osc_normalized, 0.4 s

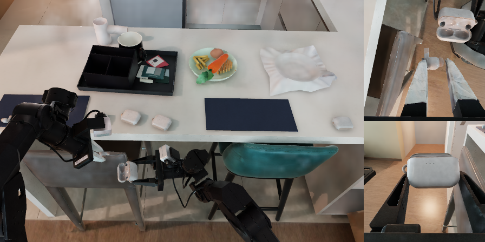R 369 159 18, -22 97 10, 98 22 0, 59. L 381 246 90, 19 -46 -87, -93 -37 -1, 23. Camera 5 15 751, 61 2 -79, 6 -100 2

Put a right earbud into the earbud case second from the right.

[0.000, 0.000, 0.000, 0.000, 0.000, 0.000, 0.63, -0.047, -0.122, -0.032, 0.060, 0.025, -0.151, 1.00]
